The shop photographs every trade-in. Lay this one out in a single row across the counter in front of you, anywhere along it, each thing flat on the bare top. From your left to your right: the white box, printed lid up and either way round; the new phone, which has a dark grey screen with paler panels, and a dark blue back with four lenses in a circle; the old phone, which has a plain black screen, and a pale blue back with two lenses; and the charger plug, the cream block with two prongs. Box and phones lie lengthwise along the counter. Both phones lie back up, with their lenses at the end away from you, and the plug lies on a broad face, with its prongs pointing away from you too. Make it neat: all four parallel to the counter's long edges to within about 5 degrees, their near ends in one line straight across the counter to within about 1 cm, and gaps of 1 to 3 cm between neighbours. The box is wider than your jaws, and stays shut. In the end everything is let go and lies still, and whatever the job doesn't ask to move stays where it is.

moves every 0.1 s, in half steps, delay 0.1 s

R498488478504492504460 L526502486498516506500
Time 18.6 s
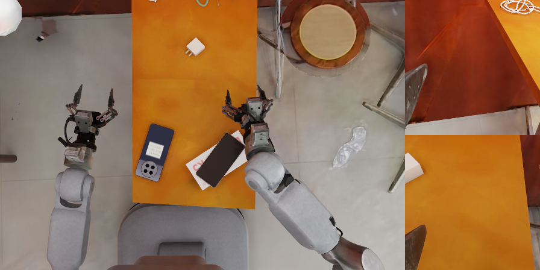C587 R528793302488557581599499515089e599757172 L421791302510525596599504489088e398784142

R496478456508484506460 L552504472496532512500
R500486440510482504460e570394452 L562506466496536514500
R498498432510482506460e566380454 L566506466496536514500
R498512426508478502460 L566506466496538514500
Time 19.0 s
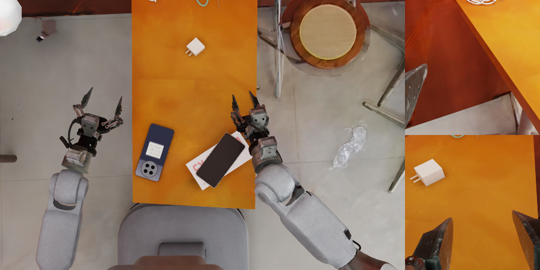C587 R526788294476550583597503526043e607744166 L430792297528529592594511468088e388781142

R498512426506478500464 L564502466498538514500
R500512426506478500480 L564502468498536514500
R498512428506476500494 L566502466496536514500
R498516426504476498500 L564502466496538514500e446470542
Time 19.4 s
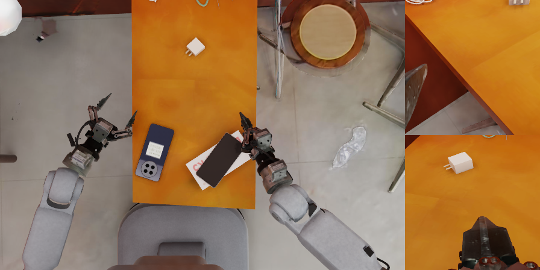C587 R525787281461542582591503541000e616718163 L443793290548535580581519444088e377775146

R496516428504476496500 L562502468498538514500e450472548
R494516426502474494500 L562506468498538514500
R496518424500476494500 L562508466496536514500
R498516426500476494500 L560506468496536514500
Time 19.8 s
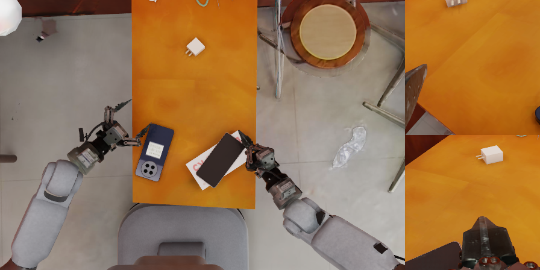C587 R524788268448538576583500556000e616692174 L456794283564543564560524424088e368770156

R498512428500476494500 L562506468496536514500
R500510430500476492500 L560508470496536514500
R500508434498476492500e488458504 L560508468496538514500
R500508434498476492500e490464494 L558508470498536514500
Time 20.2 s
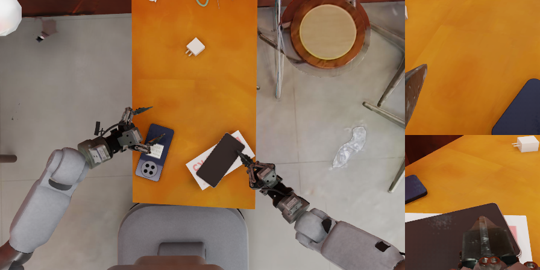C587 R522789253436540566571496571000e613679182 L469795275574551543534527410088e365768169

R502502440500478492500 L558506470498536514500
R502506442496478490500 L560506466496538514500
R498508444494476488500e488464492 L556506472496536514500
R498508454494476488500e492472482 L550506476496536514500
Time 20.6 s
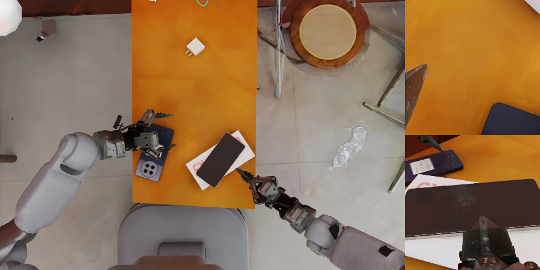C587 R522790240428545553557494582000e610671182 L481796268577560521506526404088e367766185

R500504466494478490500 L544506478498536514500
R500508472492476488500 L534504484498536514500
R502512480490476486500e494482492 L528506486496536514500
R502514486488478486500e500492486 L522506492498536516500
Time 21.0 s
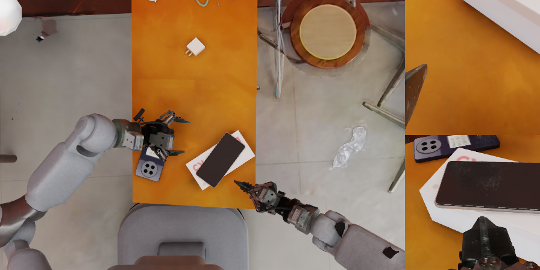C587 R521792231424554536541496591000e608666181 L489796263574567499477523405088e373763202

R502510498490480488500 L518506492498536516500e528452588
R502508502496488492500 L514504496496536514500e526440588
R502510506 L508508498496536516500
R502514500 L508508498496536516500
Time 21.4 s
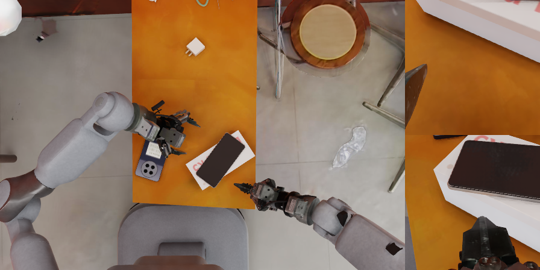C587 R521795229425561524530499595000e608666180 L493797260564574478451518415088e380755219

R502512500e512522488 L508506498496534516500e546442572
R502512502e512522488 L506506500498534516500e546432572
R500510504 L500506502498536518500
R502512502 L504506498496536516500
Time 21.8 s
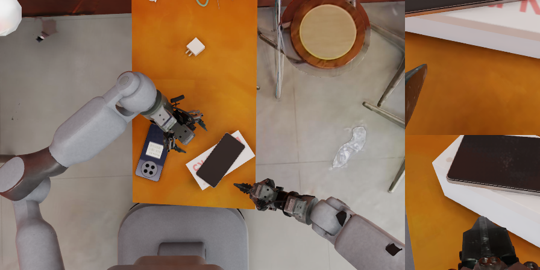C587 R521797229425561524530499595000e610669179 L495797259548579461428509431088e390744233

R502512500 L500508504498534516500
R502508500 L494508508500518512500e536422540
R502504502 L490508510502504508500e512466514
L490508504
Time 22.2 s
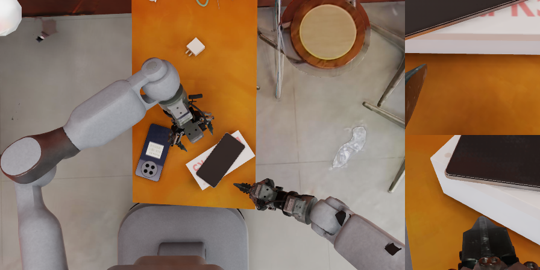C587 R521798229425561524530499595000e611671179 L496797258534581452416503446088e399728244

L496504500
L496504500
L496504500
L496504500
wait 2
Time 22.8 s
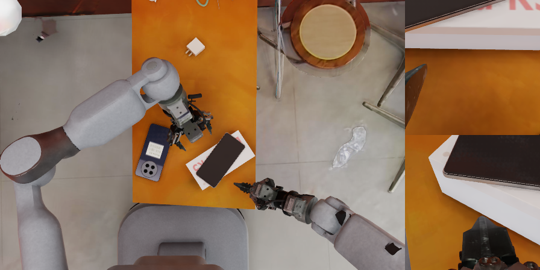C587 R522799230425562524530499595000e611673178 L496797259533582452416502446088e399728244

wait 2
R494520504 L504522494
R488542510 L508542486
R480542524 L518546470e508496504
R476532534 L524538462e508482508
R480512534 L516520468
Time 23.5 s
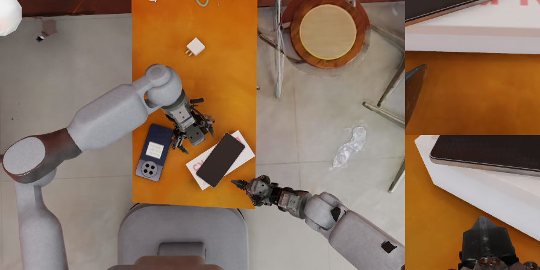C587 R519806232425562523529499596000e615684175 L498805256533581453417502445088e400729244

R484500526 L512506474
R490498520 L514498482e506474508
R490498516 L512498482e506468510
R492496532 L502498508
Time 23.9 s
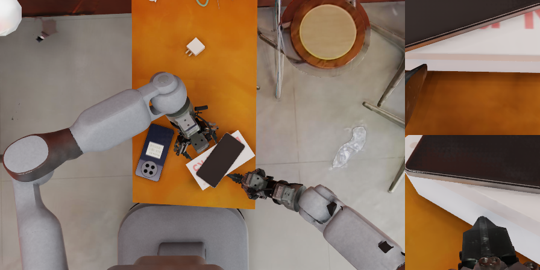C587 R516808236425562523529499596000e617696171 L500807252533582453416502445088e401725245

R492492552 L500498526498498500500
R492488576506504502500 L498498546498492500500
R492488586508504504500 L496496554500490498500e512478508
R492486590506504504500 L498494558500490498500e516474510
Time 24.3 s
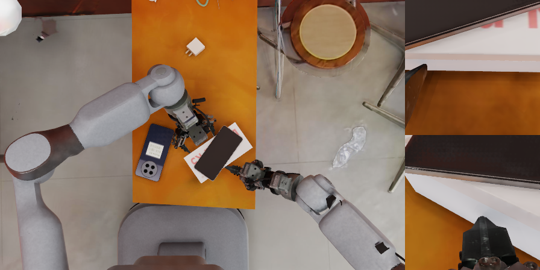C587 R515809243426563522529500596000e617711165 L498807259534582454418501443088e402723246

R492484592506504504500 L496498560500490500500
R492484588506502504500 L498498558500490498500
R492486586504502502500 L500498554498490498500
R494488584 L502496554498486498500
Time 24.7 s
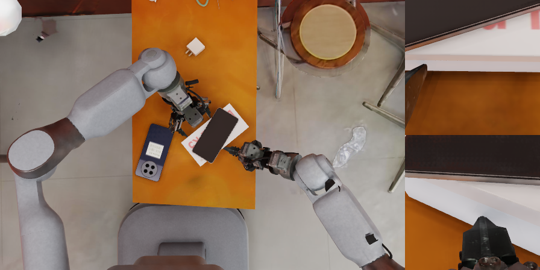C587 R514809258425562523529500596000e613732165 L496807272537582457423501437088e405720247

R494486584506502502500 L502496554500484498500e516488506
R488488582506502502500 L498494548500480496500e502484504
R482488580 L490496544500478498500
R470488574 L480496536498474498500
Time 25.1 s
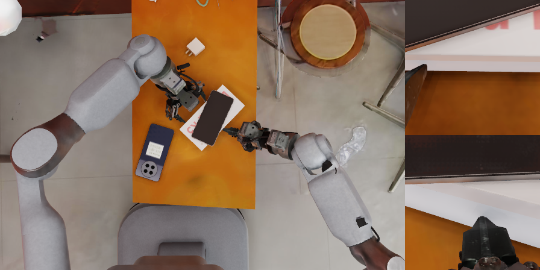C587 R513809272426563524530499595000e607744173 L493807283543582462432502427089e406718248

R464488572 L474496534498472498500
R454488564 L466496526498474498500
R450490558 L464494522500476498500
R444490550 L460492520500478496500
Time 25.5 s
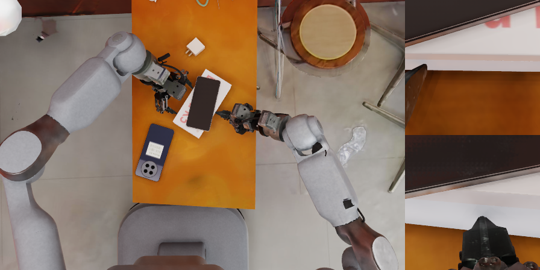C587 R507808285426562525531498595000e600752184 L484808291549582472448501414089e398718245

R440492546 L460490518500480496500
R436492540 L458490516500482496500
R434494536 L456490514500484496500
R430494532 L454490514500486498500
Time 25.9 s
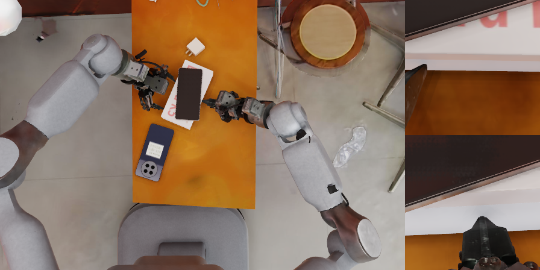C587 R496808294426562525531498595000e593757194 L473808296553582479462501408089e387717241

R428492528 L454492512500488498500
R434492524 L460490510500488496500
R438492520e472502540 L464492508500490496500
R446494518e478496536 L472492508500492496500
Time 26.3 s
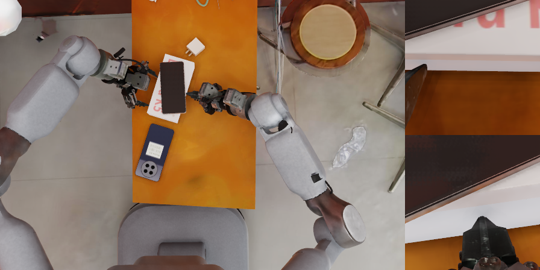C587 R484808299426562526531498595000e586760201 L460808299555582485471501404089e379716237

R454494516 L480492506500490496500
R460494516 L488492506500490496500
R466494518 L492492506500490498500
R472496518 L498492508500488498500
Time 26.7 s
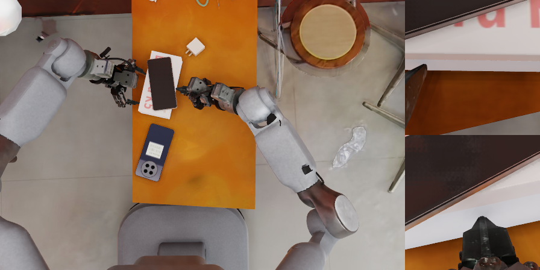C587 R477808303426562526531498595000e581760207 L453808301556582489479501402089e374716234

R474496518 L502490508500488496500
R478496516e490488526 L506490508500490496500
R480496516e492486524 L508490506500492496500
R484496514 L510490506502492496500
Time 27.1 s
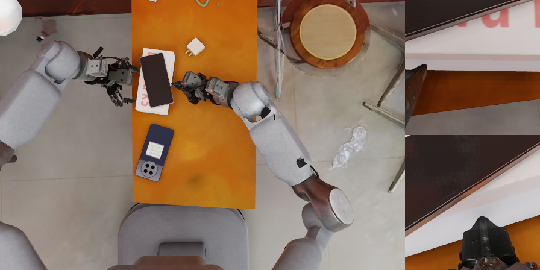C587 R473808307426562526531498595000e578760211 L450808303556583494488501401089e372716232

R484494512 L512490506502492496500
R486494510 L512490504500494496500
R486496510 L514490504500494496500
R486496508 L514490504500494496500
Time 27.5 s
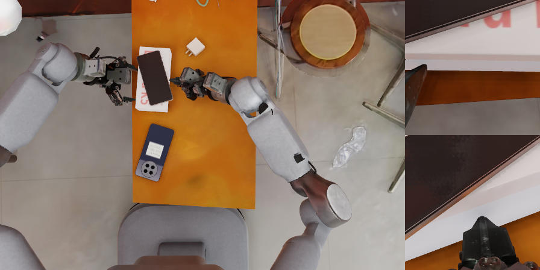C587 R472808310426562526531498595000e577759214 L449808304556583497494501400089e370716231

R486496508 L514490504500496496500
R486494508e498486516 L514492504502496496500
R486494508e500484518 L514492506502494496500
R490494502 L516490502
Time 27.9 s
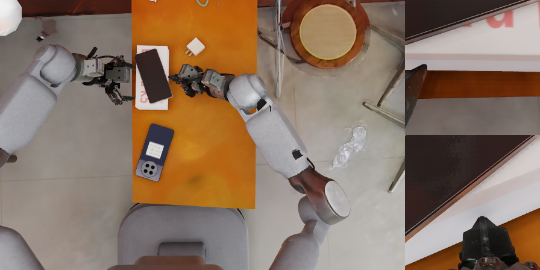C587 R471808312426562526532498595000e576758216 L448808305557582500498502400089e369716230

R492496498 L518490500
R492496498 L518490498
R492496498 L518490498
R492496496 L516490498
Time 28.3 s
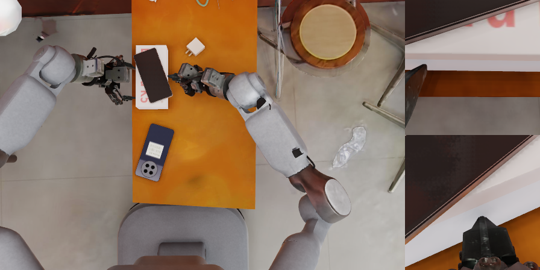C587 R471808313426562526531498595000e576757216 L448808305557582501500502400089e368716230

R492494496 L516490498
R492494496 L516490498
R492496496 L516490498
R492496496 L516490498
R514492496498498502500 L496482498
R534490496498500504500 L474474500
R546488502490508510500 L472450504506510506500
R544486498482514516500 L480432506510518514500
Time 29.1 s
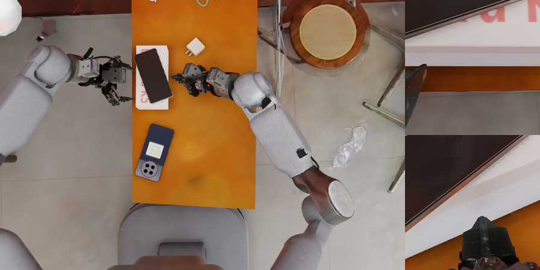C587 R474806312424560524532501595000e578756215 L446804304557582500497502400089e367714229

R532492500484512512500 L496438504510516512500
R532490498484512512500e520492486 L506448504510516514500
R532482496480516516500e524490484 L512446504510522518500
R532492498484512510500 L520448508510518514500
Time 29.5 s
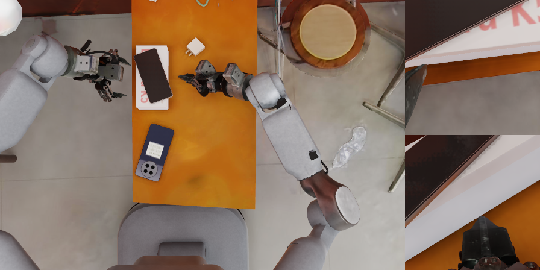C587 R480803311420554524539518590000e582756212 L445792305549587499484508402089e368707230

R532482494484512514500 L522466512510520514500
R540470494478518520500 L522482512512524520500
R554464492476520520500 L530484518514526520500
R554456488476518520500e546472470 L522490516514526520500
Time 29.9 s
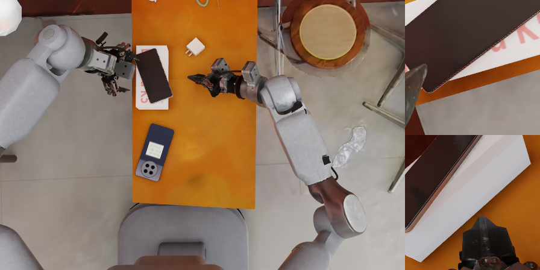C587 R487798309416548525545537581000e586755207 L450785308538592500467514407089e374700235

R536470494486510512500e540464486 L508500510508516514500
R542478492486510508500 L506500508508516514500
R544460488478516516500 L504502512512520518500
R538474492486512510500e534470480 L510498506508516512500
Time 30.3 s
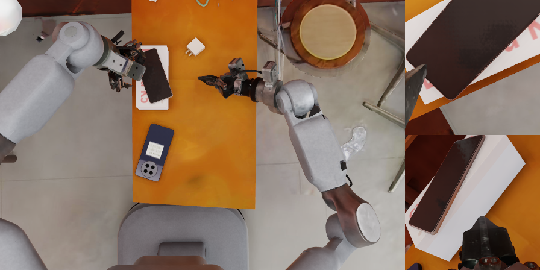C587 R495790307413541527548554569000e593751203 L453784310527596503452516414089e380696239

R536470492488510512500e538460482 L508500504508516514500
R544464486478514516500 L502502508512522520500
R536476492486510508500 L510500502508518512500
R530480490486510510500 L506500502508516512500
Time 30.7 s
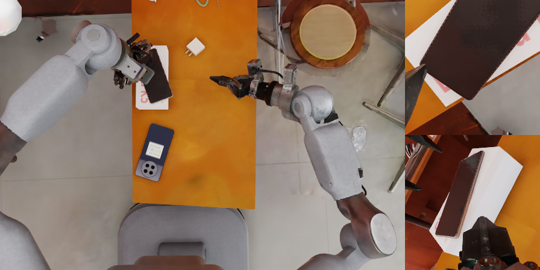C587 R503783306412536531547567557000e599745198 L456784312518598506439516423089e386693241

R530470488480514516500e534454480 L498502506512520516500e524468506
R530486490486510508500 L508500500508518512500e522468504
R522488492486510508500 L500500502508516514500
R518484494482512514500 L498502506510518516500
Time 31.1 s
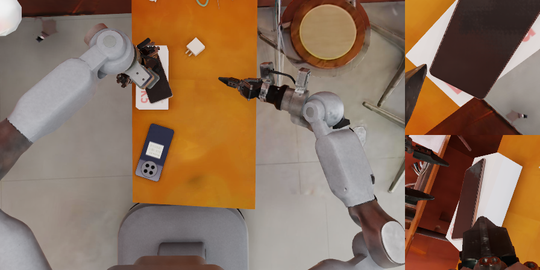C587 R508778304411531535544578545000e604739194 L457784313511599511428515432089e390688242

R518490492484510512500e520464488 L504502500510518514500
R516494492484510510500e520462490 L502502502508516514500
R514494494486510508500 L500502502508516514500
R510492494488508510500 L502500502508516512500
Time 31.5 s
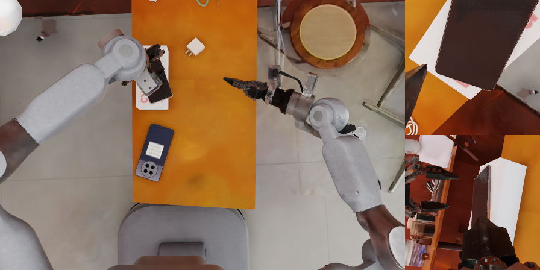C587 R512774304412526539539587531000e608734191 L457784314502599517419512442089e393685243

R506494494490506508500 L500500500506512508500
R504500496494504502500e510474502 L502500502510516514500
Re508470506 L502502504514524520500
L508502500512528520500
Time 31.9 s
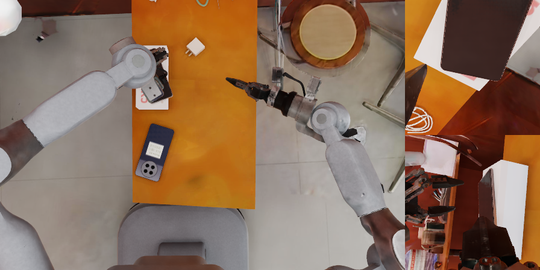C587 R513774303412525541536590524000e609731190 L458784315496597524412508453089e396683243

L504502502512528522500
L502500502508516514500
L502502496502504504500
L494500502
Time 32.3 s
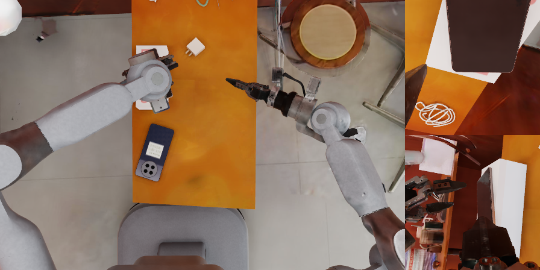C587 R513774303412525541537590524000e610729191 L460784315489594531406500467089e400680244

L494500502
L494500502
L494500502
hold
hold
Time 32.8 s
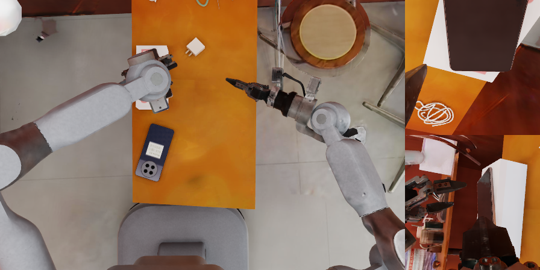C587 R513773303412525541537590524000e610729191 L459784315489594532406500467089e399681244

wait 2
R500500500500500500540 L502524498
R500500500500500500540 L502542496
R500500500500500500540 L502548490
R500500500500500500540 L502538494e494534506
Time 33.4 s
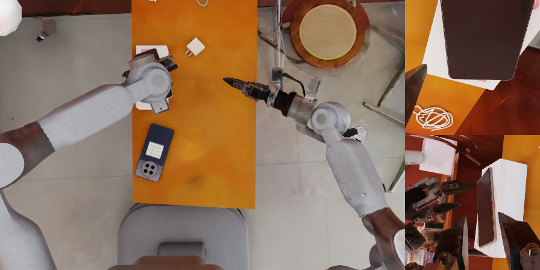C587 R513773303412525541537590524033e610729191 L459788315489594532406501467089e400683245

R500500500500500500540e504480510 L502530498e492534506
R500500500500500500538e504476510 L508524496
R502504498500498498523 L508516500
R500502500500498500511 L508514502
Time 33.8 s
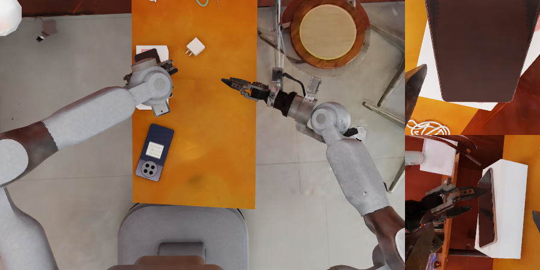C587 R513773303412525541536590524082e610726192 L458795314488594532406500467089e399688246

L506514502
L504512502e492522502
Re502482506 L502512500e490524502
Re504480508 L506512498
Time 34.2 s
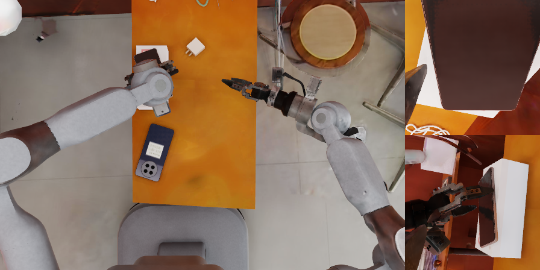C587 R512773303412524540536590524088e610726192 L458798314488594532406499467089e399691246

L506504502
L506498502
L506498502
L506498502
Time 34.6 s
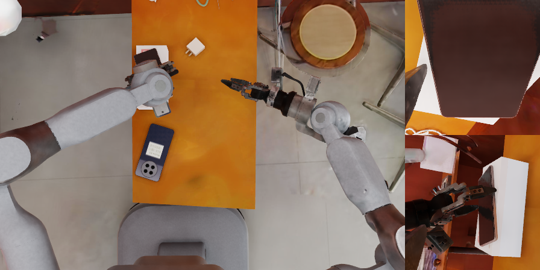C587 R512774303412525540536590524088e610724193 L459799314489594532406500467089e399692246

L506498502
L506498500
L506498500
L504498500
L504498500
L504498500
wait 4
R482500500498502502500 L500500500500502500460
R464498500496504504500 L500500500500502500460
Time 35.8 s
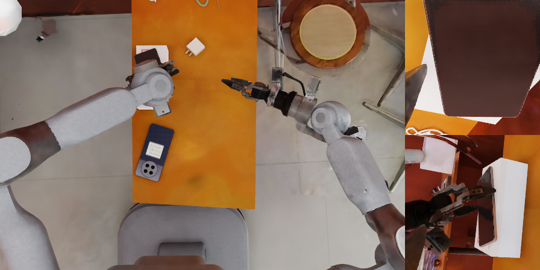C587 R513773304412525541536590524088e610724193 L459798314489594532406500467084e399692246

R452500492494502506500 L500502498500502500460
R454502492492502506500 L500504496498500500460
R460502494492502506500 L500480496498500500460
R462500494494502506500 L500456496498500500460e488490494
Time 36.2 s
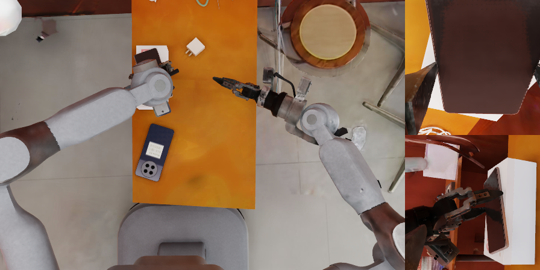C587 R506773304413523543534592518088e610725194 L459798314489594532406500467073e398692246

R466502494494504504500e498494510 L514436500506500486490e456486482
R468502492494502504500e498492512 L530430496512498470490
R472500492494502504500 L534444488512498464490
R476500496494502506500 L542458484510500464490
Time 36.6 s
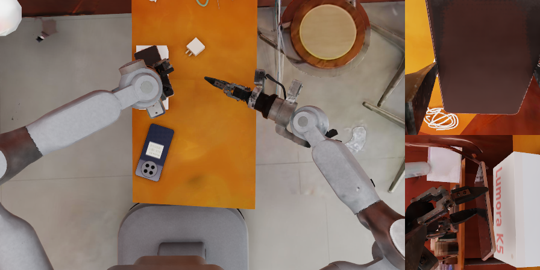C587 R500773304413522545531594513088e609725196 L462787314501593536407515466073e389691242

R476500494494502506500 L534474484510500464490
R478504496494504504500 L528484486510498464490
R478504494494502504500 L520490486510498466490
R480502492492502506500 L522490488510498464490
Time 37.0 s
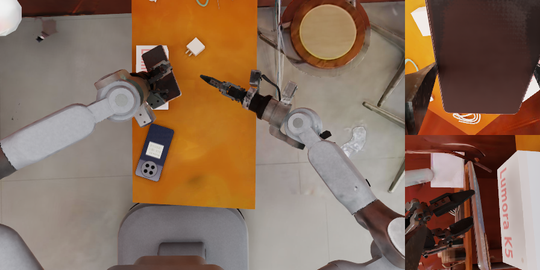C587 R497773304414521547528596509088e608726197 L468782312525587544415541466073e375694235

R484502494492502506500 L518490490510498464490
R484502494494502506500 L516492490510498466490
R486502496494504506500 L516494490510498464490e452552458
R486504494492504504500 L516494490510498464490e456554456
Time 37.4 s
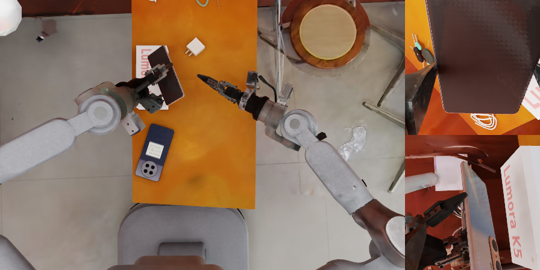C587 R495772304415519548524597503088e608727197 L471780311545573551430564469073e364702227

R486502492494502504500 L512496490510496464490
R486500494494502506500 L514492492510498464490
R486502496494502506500 L508496494510498466490
R486502494494502506500 L508496494510498466490
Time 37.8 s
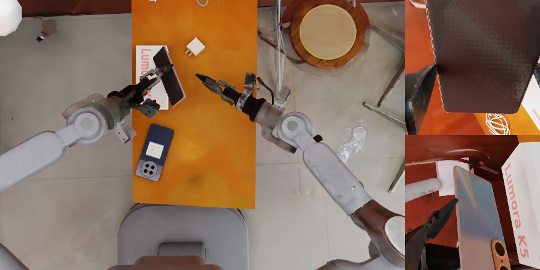C587 R493773304415519550520598498088e608727197 L473778310561555558450583474073e357712219

R486500494494504506500 L510498492510498464490
R486500494494504504500 L510498494510498464490
R486500494492502506500 L504500498508496466490
R486498496494502506500 L502498500510496466490
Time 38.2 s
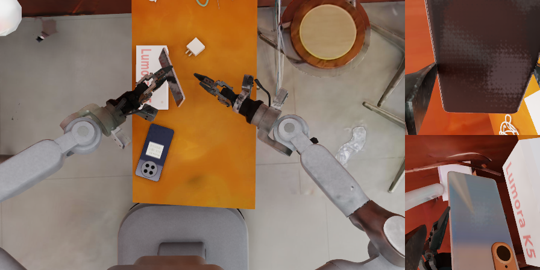C587 R492773304416518552517598493088e608728197 L476777309571532562475595480073e354720213

R490500496 L504498498510496464490e504554482
R492500494 L504502498508496464490e510558486
R494500496 L506500498510498464490
R494498498 L506498500510498466490
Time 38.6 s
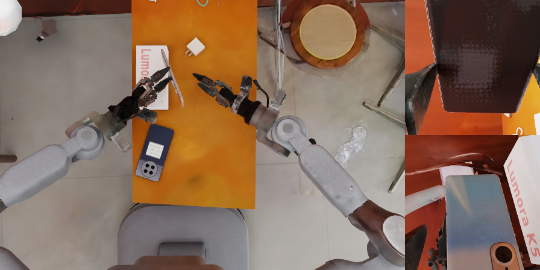C587 R491773304417518552515598491088e608728197 L477776309575507566501599488073e355730210

R496498498 L502502502504498480490
hold
L498492504
L502494502
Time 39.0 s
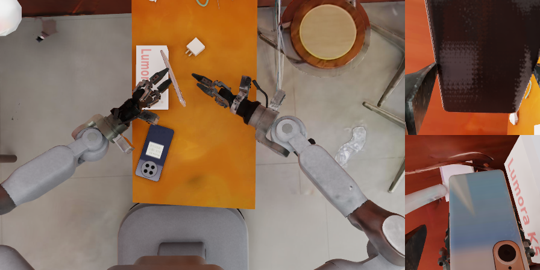C587 R490773304417517552515598491088e608728197 L477777308574497567513599490073e357736210

L502494502
L502494502
L502494502
L502494502
L502494500
L500496500
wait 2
R502492496514494498500 L508492490488506496490
R502484490528490494500 L514488478476512490490
